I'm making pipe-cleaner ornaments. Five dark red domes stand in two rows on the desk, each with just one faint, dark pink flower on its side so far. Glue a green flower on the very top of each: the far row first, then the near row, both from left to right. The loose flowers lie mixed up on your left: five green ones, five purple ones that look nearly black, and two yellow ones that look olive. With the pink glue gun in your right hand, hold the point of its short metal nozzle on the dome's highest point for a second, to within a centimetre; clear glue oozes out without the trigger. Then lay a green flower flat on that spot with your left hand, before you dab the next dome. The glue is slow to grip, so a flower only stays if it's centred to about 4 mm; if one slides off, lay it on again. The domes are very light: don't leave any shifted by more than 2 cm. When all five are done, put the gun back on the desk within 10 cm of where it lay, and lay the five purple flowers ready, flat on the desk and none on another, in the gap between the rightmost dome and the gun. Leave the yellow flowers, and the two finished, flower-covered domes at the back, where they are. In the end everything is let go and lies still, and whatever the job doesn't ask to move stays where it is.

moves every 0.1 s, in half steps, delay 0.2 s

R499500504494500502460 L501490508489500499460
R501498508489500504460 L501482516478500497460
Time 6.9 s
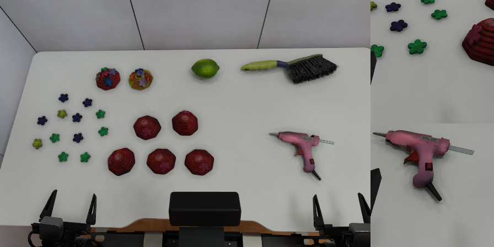C565 R578680289499507600600490501097 L418682293507511599599509492097

R503500514483500506467 L501476534465498495460
R499496517481500506486 L500478551454498494478
R496498520479498507495 L499490566448496496490
R500498525477500506500 L504500575448498496500
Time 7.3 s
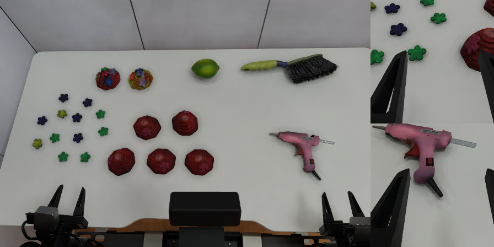C565 R578681291498517599600493503051 L417675297506524597600505493044

R497502528475498506500 L509516579449500498500
R493504530475498506500 L512524580451502499500
R494506532474500504500 L507534580455498498500
R496508533475502502500 L507540578458496499500
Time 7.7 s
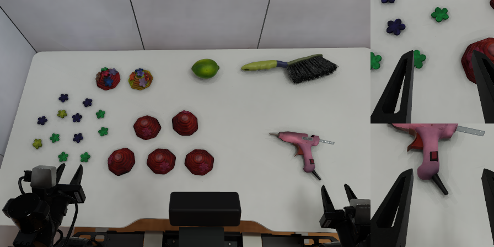C565 R577682296497532595600498504050 L418673311505548588600501494043

R495512535475502502500 L507548573460498501500
R493514536475500502500 L509552573462500500500
R492518539473500502500 L508558569465498501500
R492520540473502502500 L509562565465498501500
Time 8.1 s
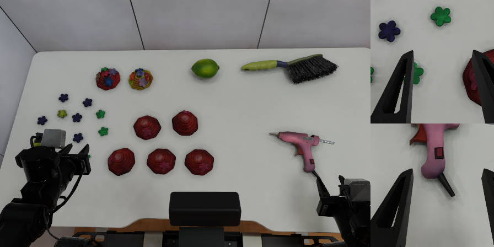C565 R576684302497548588600500504050 L419677325504564576600499496043

R492524539475502500500 L511568558467498502500
R490524535478502499500 L509568554469498502500
R493516523487502498500 L507552534477500501500
R493512517489500499500 L506548525481500500500
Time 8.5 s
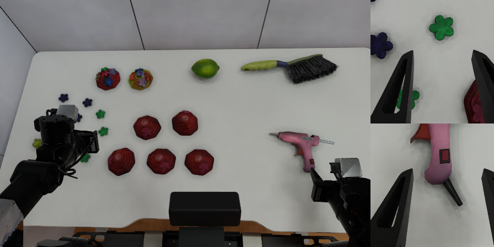C565 R575689309498562579600501502050 L420686337502576565600499499043

R492510515492500501500 L505542522484500501500
R495510516492502501500 L505540522485500501500
R494510515491500499500 L506536517485500501500
R497504509 L505524509490500501500
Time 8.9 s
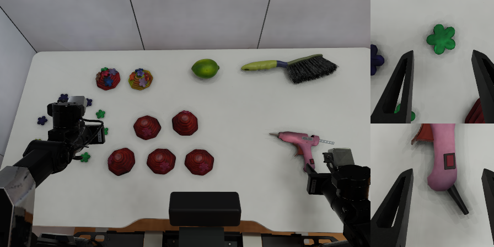C565 R573691312498567574600501502050 L421692342501582558600499499043

R498504507 L504520505492500501500
R500504506497502499500 L503518503494500500500
R498506507 L502518506494500500500
R497506505496502499500 L502518506494502500500
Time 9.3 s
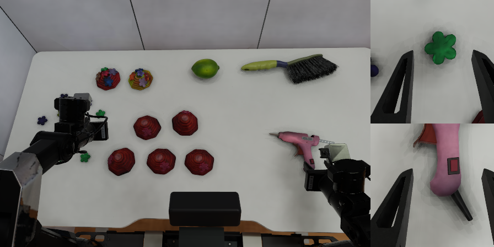C565 R573692313498569573600500502050 L422696344500584554600500500043

R497506505 L503516508494500500500
R498504507496500501500 L502516506494500500500
R499502504 L503512501
R501500504 L501510497
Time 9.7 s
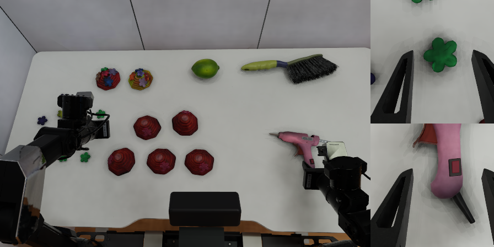C565 R573694314499570571600500502050 L422698346500585552600500500043

L501504497
L501502497
L501502497
L503502495
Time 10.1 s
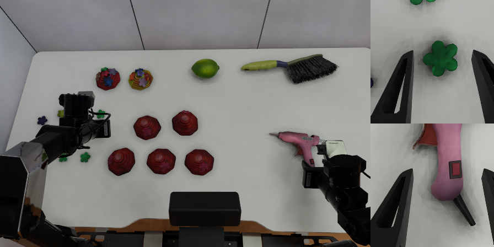C565 R573694314499571571600500501050 L422699346500586551600500500043

L501502496
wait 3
R502506512 L501516496500496500500
R503514522 L501532491500492500500
R505530522 L501540489498494501500
R506544513499498498500 L501542491
R504550501 L501534496
R503550495 L499528498
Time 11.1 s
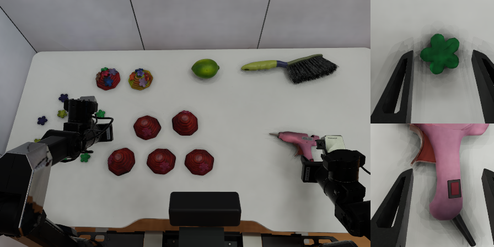C565 R573697319498569572600500502050 L422705345499586551600500503043

R500538494 L500516500
R500530494 L499510498
R501514496497500499460 L499508496498498501467
R501508496497500499460 L499508496498498501467
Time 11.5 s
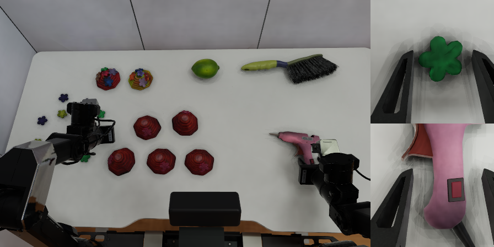C565 R573704319498570572600500502050 L422707345499586552600500504043

R501502497500500500463 L503508495498500501479
R501502497500500500477 L503508495496500501482
R499502498500500500477 L501506496496500499482
R501502497500500500477 L501506496496500499482
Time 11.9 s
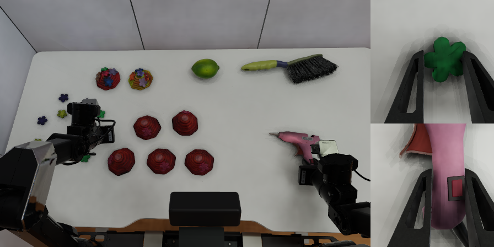C565 R573704319498570571600500502024 L422707345497585552600501505029

R501490497 L501490496
R501478497 L501474496
R488458502500496494490 L499452498
R472440511505490490490 L498434507506500500490
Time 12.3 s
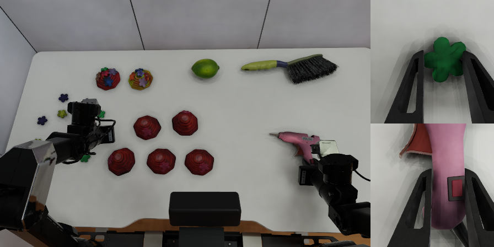C565 R573704318499572570600500502024 L422707344497588548600500504029

R449434525511482490490 L499434515512500498490
R435442528513482489490 L499446515511500501490
R427458528511482490490 L497464511509498501490
R420466526510480491490 L499476511508498499490
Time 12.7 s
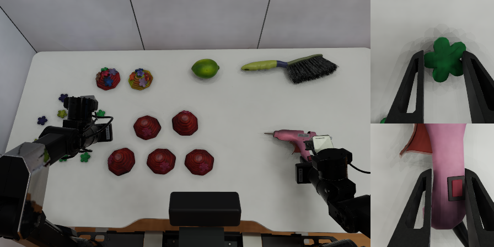C565 R567695320499570571599491509024 L423700343498588547600500504029

R420474526507482489490 L499482509506500500490
R420476526507482489490 L496484508507500502490
R420476526507482489490 L497484509507498502490
R422476526507482489490 L497484509506500500490
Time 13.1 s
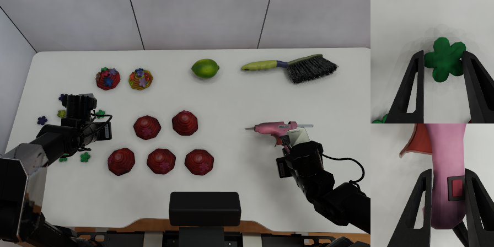C565 R553691324497567574596483520024 L422699343498588547600500504029

R422476526507482489490 L500488506
R422476526508484491490 L499492504
R422476524510484491490 L499496503
R422474524509484489490
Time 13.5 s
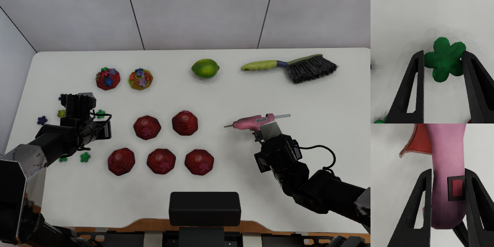C565 R540688329494566575592474530024 L422697344498587549600500504029

R422476524507484489490
R422474526508484491490
R422476526508484491490
R422474524507486489490
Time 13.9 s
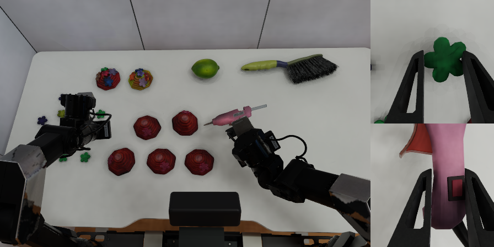C565 R526685333492564576585465539024 L422697344498587549600500504029

R422474524507486489490
R422474524508484491490
R424474525510484491490
R423474523510486491490
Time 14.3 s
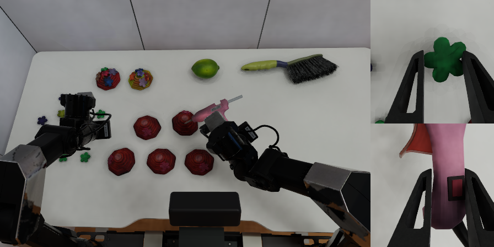C565 R512682337489562577577457546024 L422697344498587549600500504029

R423474523508486491490
R427476522506486492490
R451480516505492496490
R458482512506492498490
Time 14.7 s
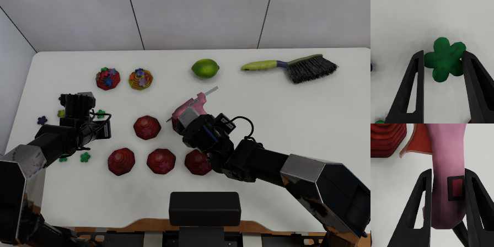C565 R499679342486561578568449552024 L422697344498587549600500504029

R461484511505492496490
R460484511506494498490
R465486509506494498490
R475486506504496501490
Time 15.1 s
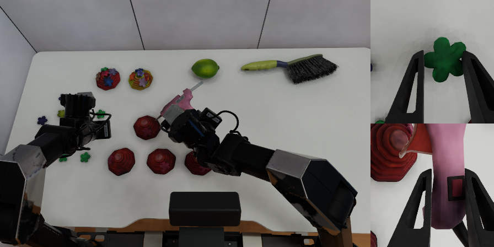C565 R492678344485560578564446554024 L422697344498587549600500504029

R480488504504498501490
R482490504504496499490
R480494504
R480494504504496501490
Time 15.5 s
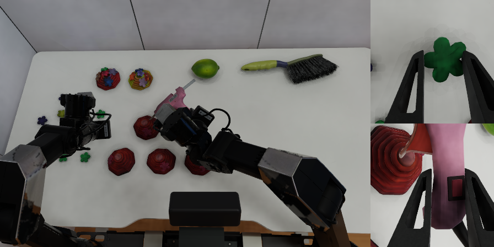C565 R489678345484559579561443555024 L422697344498587549600500504029

R480494504
R482492504504498501490
R486488503
R492488501
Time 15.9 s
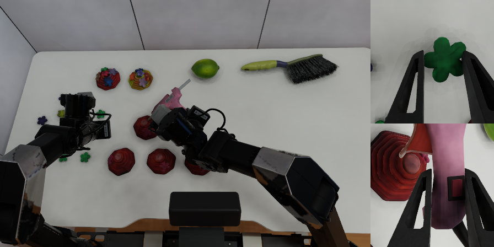C565 R486680346483559579559442556024 L422697344498587549600500504029

R496488499
R496486499
R496486499
R496488499
R498490501
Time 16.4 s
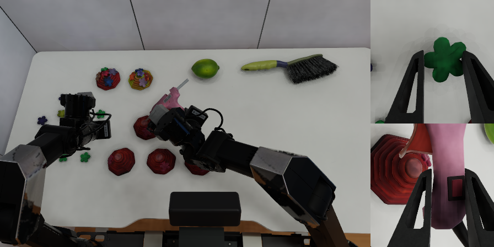C565 R486679346483559579559441556024 L422697344498587549600500504029

R498492501
R498492501
R498494501
hold
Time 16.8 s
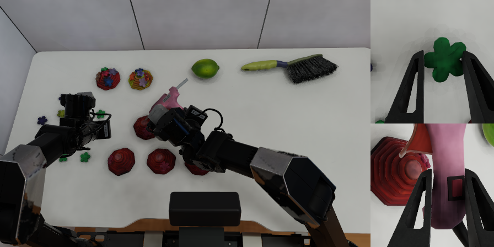C565 R485678346483558579559441556024 L422697344498587549600500504029

hold
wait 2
R499504503
R497508505
R499516504
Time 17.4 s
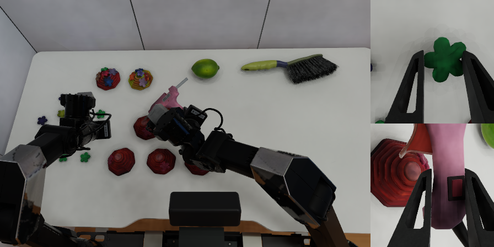C565 R485678346483558580559442555024 L422697344498587549600500504029

R501526504
R503528501
R503528501
R503520501
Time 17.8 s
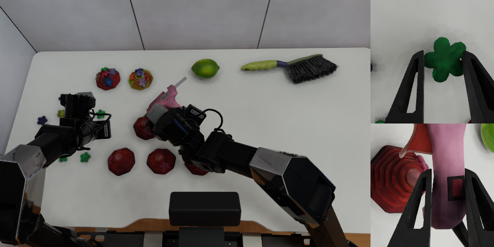C565 R484679347482557580560442555024 L422697344498587549600500504029

R503514501
R503510501
R502510499
R503508501
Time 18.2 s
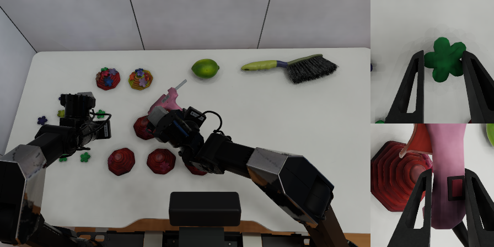C565 R484681347482557580559441555024 L422697344498587549600500504028

R503508501
R501508502
R503508501
R502506499
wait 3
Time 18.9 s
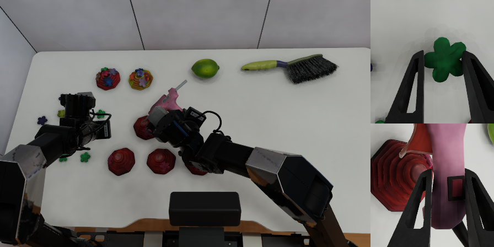C565 R485682347483558580559441555024 L422697344498587549600500504028

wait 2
R500482500
R500466500
R515456499501502502490
R529450499501506504490
R554462499501508502490
R570476500501510502490
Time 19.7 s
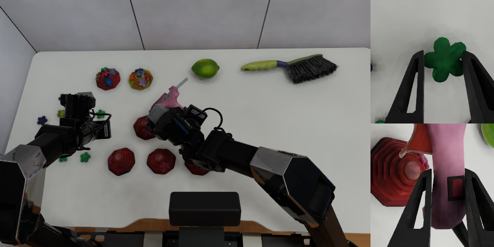C565 R487677346484559579559441555024 L422697344498587549600500504028

R575490498501510502490 L507490502500502500490
R566496497501510502490 L516482505500504500490
R549498496500508500490 L528474510500508500490
R537498498 L537470511500512500490
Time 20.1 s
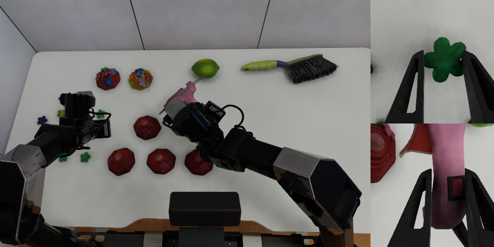C565 R500674346488558580563442551024 L423695345498587550600500503028

R529498499501504502490 L542470513500514500490
R527498499501506502490 L544472513500514500490
R527500499 L549476513500514500490
R525500500501504502490 L551478513500514500490
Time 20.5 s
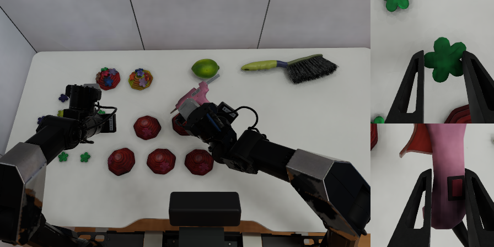C565 R506674345491558581564442550024 L430689347503586551600500495028

R527500499 L549490509498512501490
R523500499503504501490 L544500505498510501490
R519500500 L534506501498508501490
R511502501 L525512500498508501490
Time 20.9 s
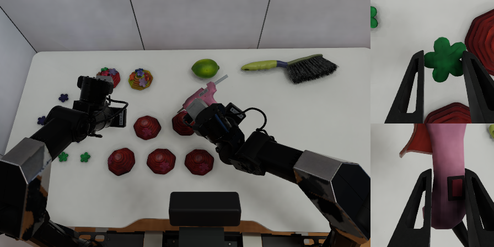C565 R511674345493558581566442548024 L439686349507586551599500487028

R509500501 L520516498498506501490
R506500500 L518518496
R506500500 L515516495498504501490
R506500500 L514516497
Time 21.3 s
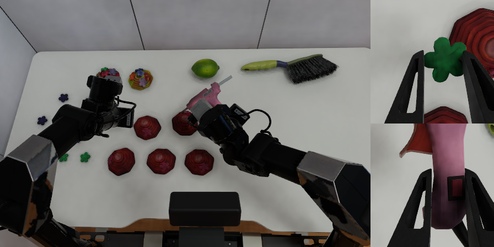C565 R512675345493558581566442547024 L443687349509586550599500484028

R506500500500502500490 L514516497498504501490
R506500500 L514516497
R504500501 L508512497
L503508497
